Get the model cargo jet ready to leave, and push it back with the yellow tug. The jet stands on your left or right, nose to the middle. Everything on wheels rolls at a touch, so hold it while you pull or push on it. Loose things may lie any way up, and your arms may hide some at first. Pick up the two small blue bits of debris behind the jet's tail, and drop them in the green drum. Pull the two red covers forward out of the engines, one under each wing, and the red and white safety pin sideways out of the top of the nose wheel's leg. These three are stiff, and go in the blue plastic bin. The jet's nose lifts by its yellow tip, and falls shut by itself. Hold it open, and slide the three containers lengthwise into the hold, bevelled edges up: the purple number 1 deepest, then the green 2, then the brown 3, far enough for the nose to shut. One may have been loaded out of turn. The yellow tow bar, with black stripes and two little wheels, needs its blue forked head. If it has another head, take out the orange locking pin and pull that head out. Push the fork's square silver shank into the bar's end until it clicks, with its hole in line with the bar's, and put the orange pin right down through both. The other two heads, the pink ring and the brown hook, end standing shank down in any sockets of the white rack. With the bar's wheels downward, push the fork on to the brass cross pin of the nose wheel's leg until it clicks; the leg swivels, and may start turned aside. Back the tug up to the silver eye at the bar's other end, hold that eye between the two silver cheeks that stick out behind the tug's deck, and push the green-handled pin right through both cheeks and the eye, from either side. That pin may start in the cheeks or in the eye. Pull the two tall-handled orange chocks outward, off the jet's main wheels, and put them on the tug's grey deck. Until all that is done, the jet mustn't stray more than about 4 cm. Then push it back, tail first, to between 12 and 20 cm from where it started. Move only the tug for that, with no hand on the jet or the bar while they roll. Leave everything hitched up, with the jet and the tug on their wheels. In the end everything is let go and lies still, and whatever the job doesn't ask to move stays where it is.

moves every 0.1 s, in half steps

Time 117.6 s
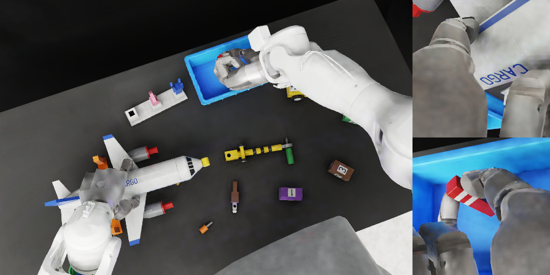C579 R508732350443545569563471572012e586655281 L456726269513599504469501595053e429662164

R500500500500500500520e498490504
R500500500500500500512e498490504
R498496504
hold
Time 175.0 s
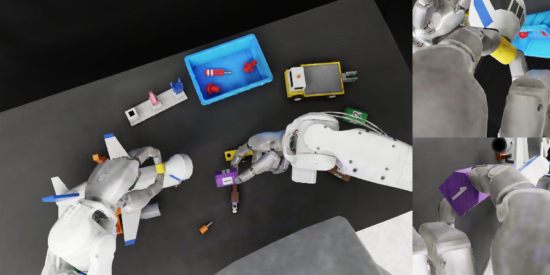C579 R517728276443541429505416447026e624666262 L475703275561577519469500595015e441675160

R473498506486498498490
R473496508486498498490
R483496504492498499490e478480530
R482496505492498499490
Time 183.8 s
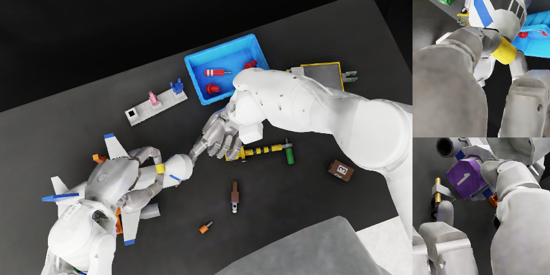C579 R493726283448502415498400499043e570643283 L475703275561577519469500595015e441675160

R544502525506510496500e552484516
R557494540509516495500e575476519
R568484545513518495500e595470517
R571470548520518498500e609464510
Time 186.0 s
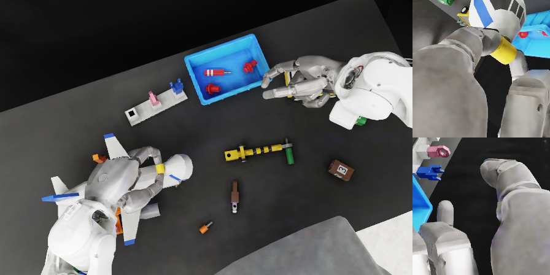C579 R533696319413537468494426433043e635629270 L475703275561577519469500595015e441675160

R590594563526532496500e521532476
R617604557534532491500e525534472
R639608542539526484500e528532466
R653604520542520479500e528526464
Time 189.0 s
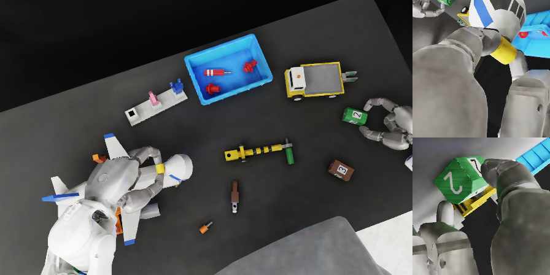C579 R602743316432571519473500404043e646644253 L475703275561577519469500595015e441675160

R498508499
R496506498
R496506498500502500500
R498504499500502500460
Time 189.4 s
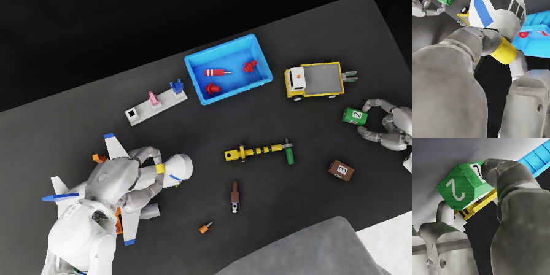C579 R601744315432571519473500404036e646644253 L475703275561577519469500595015e441675160

R500500500500500500460
R500500500500500500474
R500500500500500500474
R500500500500500500474
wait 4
R480492502499498502490e499498502
R428468506499494508490e499490508
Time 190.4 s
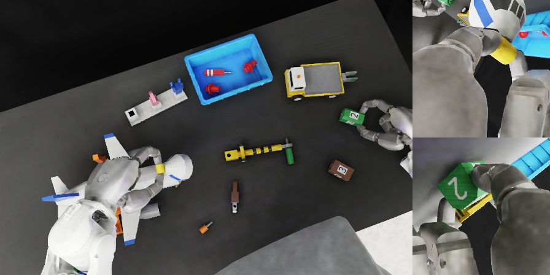C579 R596742315431570518474499403029e646644254 L475703275561577519469500595015e441675160

R379438509498490514490e496482514
R361416505498488514490e498476514
R376416499502488512490e500478511
R423442497504490506490e499486506
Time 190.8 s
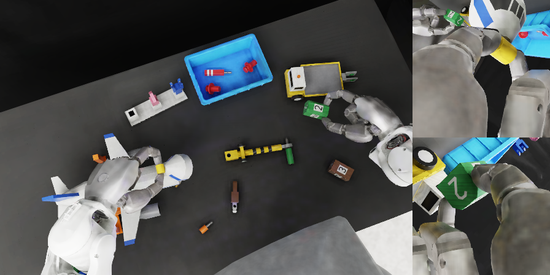C579 R570727315423563511483497402029e645640256 L475703275561577519469500595015e441675160

R472476499e499494502
R495494502
hold
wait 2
R483504495497498501490e495504507
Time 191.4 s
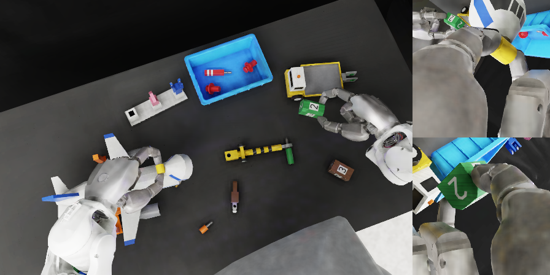C579 R568725315423563510484497401029e644640257 L475703275561577519469500595015e441675160

R434512480494490499490e477518523
R378520459493480497490e455532544
R337518439494472498490e433538558
R317508424497468497490e415538566
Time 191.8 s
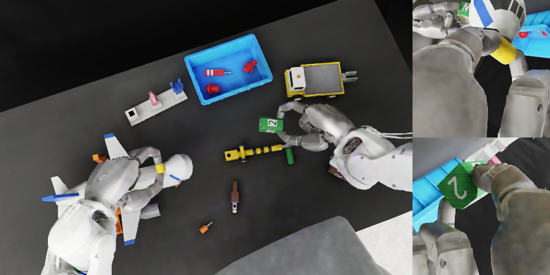C579 R539729305424565495500492400029e634646267 L475703275561577519469500595015e441675160

R318496411502466494490e405532564
R334488405508466492490e401522558
R364484411509470493490e409512546
R401482427509476495490e426504531
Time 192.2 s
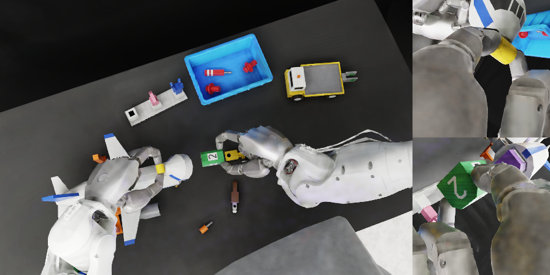C579 R507727285431570481523497403029e615651278 L475703275561577519469500595015e441675160

R444488454505486498490e455500518
R480494485e484500506
hold
hold
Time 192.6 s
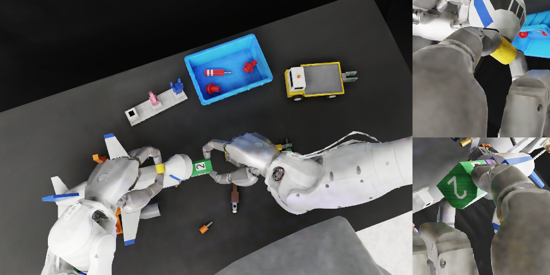C579 R503726282432571480527498404029e609651280 L475703275561577519469500595015e441675160

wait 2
R487502499501498498490
R477502499
R474500495
R477500492
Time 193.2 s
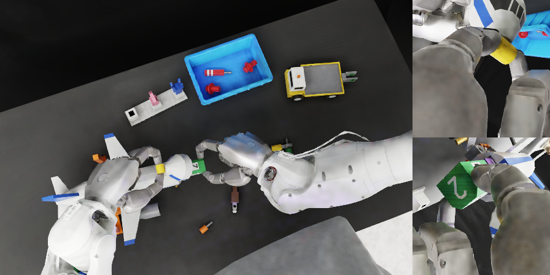C579 R498726281433571479528498404029e606651280 L475703275561577519469500595015e441675160

R481502494
R483502495
R483500493
R485500496
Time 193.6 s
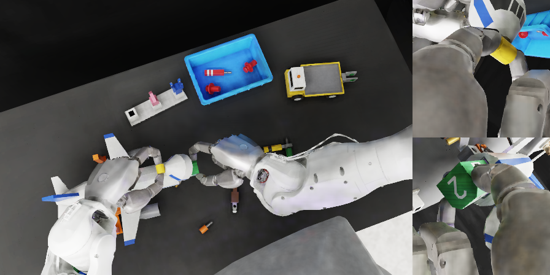C579 R494726280433571479528498404029e603653281 L475703275561577519469500595015e441675160

R486500496e498512495
R489502495e498514495
R491502496
R489500495
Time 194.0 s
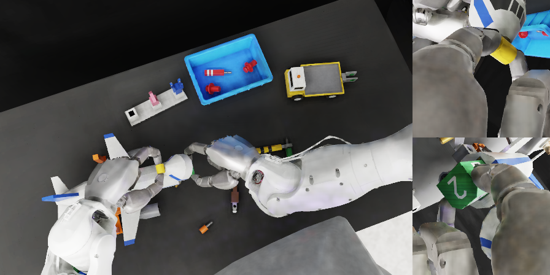C579 R492726279433571479528498404029e601654280 L475703275561577519469500595015e441675160

R491500496
R493502497
R493502497
R494500498
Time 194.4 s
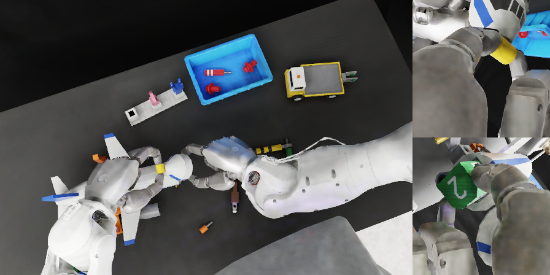C579 R490726279433571479528498404029e600655280 L475703275561577519469500595015e441675160

R494500498
R492502499
R493502497
R494500498
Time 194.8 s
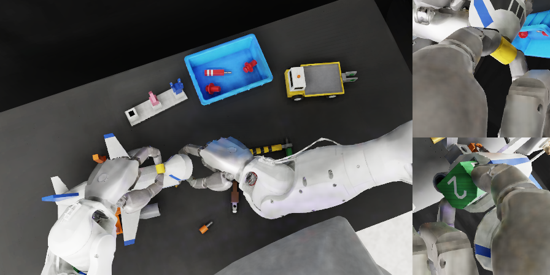C579 R489726279433571479528498404029e599655280 L475703275561577519469500595015e441675160

R494500498
R493502497
R493502497
R493500497
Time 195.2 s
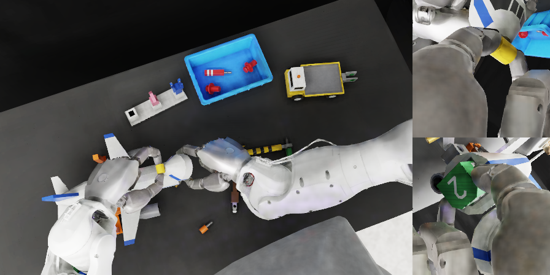C579 R487726278433571479528498404029e597656280 L475703275561577519469500595015e441675160

R494500498
hold
hold
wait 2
R500502500501500498522
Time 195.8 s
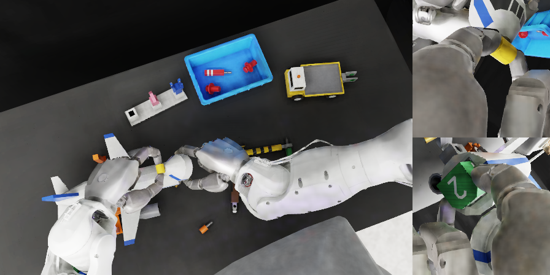C579 R487726278433571479528498404029e597656280 L475703275561577519469500595015e441675160

R500500500501500498522
R500500500500498500516
hold
hold
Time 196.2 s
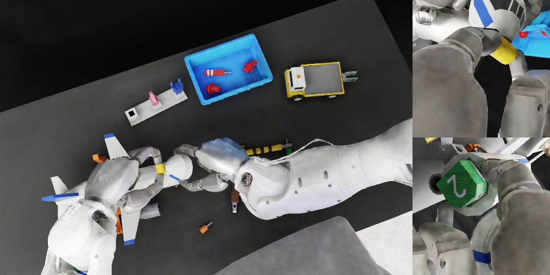C579 R487726278433572479528498404044e597655281 L475703275561577519469500595015e441675160

hold
hold
R508492501
R515482504
R515486506
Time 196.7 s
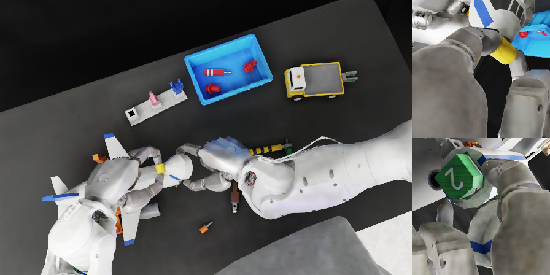C579 R488724278433571479529498404044e599654281 L475703275561577519469500595015e441675160

R513488506
R513484506
R508490506
R503498503
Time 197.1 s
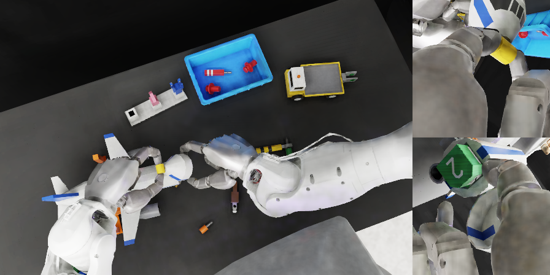C579 R491722279433572479529498404044e602652281 L475703275561577519469500595015e441675160

hold
hold
R511502505497502497500e506496501
R540508513490506489500e528484501
R577512522480512481500e553468499
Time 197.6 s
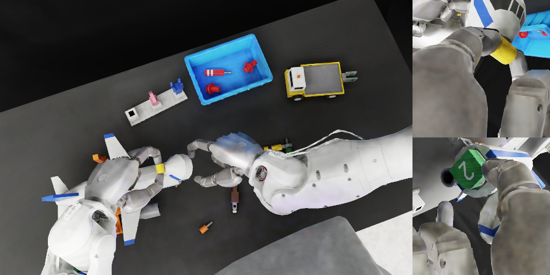C579 R497723281437574476525490404044e606649281 L475703275561577519469500595015e441675160

R605510524470516474500e574456490
R623500514462518473500e589448482
R625486497456520475500e596444469
R616470478453520482500e595448456
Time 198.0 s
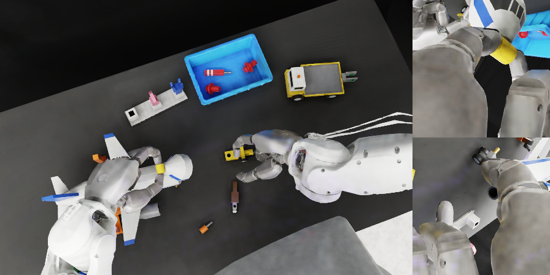C579 R523722280448575459507457410044e624639276 L475703275561577519469500595015e441675160

R600456460452518490500e591452446
R576446450453516497500e580462441
R554446451460512502500e564472443
R534454460470508504500e546480454
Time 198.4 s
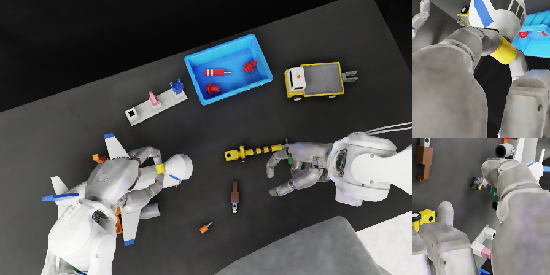C579 R538711270444559442499429429044e640631265 L475703275561577519469500595015e441675160

R517470477483506504500e525488472
R506488492e509496489
hold
hold
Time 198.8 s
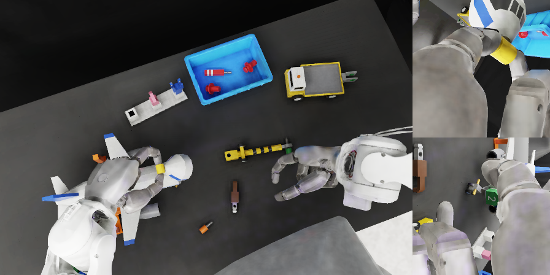C579 R539708268442556440498426433044e643630262 L475703275561577519469500595015e441675160

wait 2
R499502502e500500500
R501502503497504501500e500500500
R503504503492508499500e501500498
R503504508490512498500e501500498
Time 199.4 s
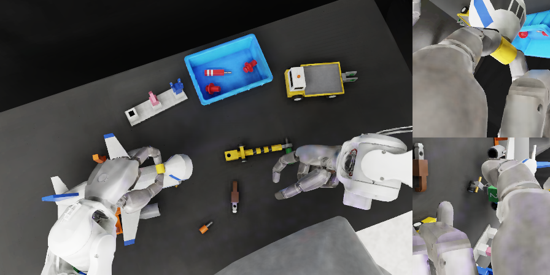C579 R539709268440553440495423436044e643630262 L475703275561577519469500595015e441675160

R506508507487516499500e501498498
R509508510483522499500e501498498
R510508513481524498500e503498497
R511512516479528498500e501500498
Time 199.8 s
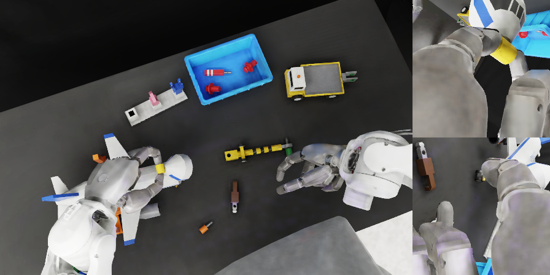C579 R541711270431546444484415449044e643630261 L475703275561577519469500595015e441675160

R513514516476532496500e501500498
R514514517474532495500e502500496
R518518519474536495500e503500497
R522522520472540494500e503500497
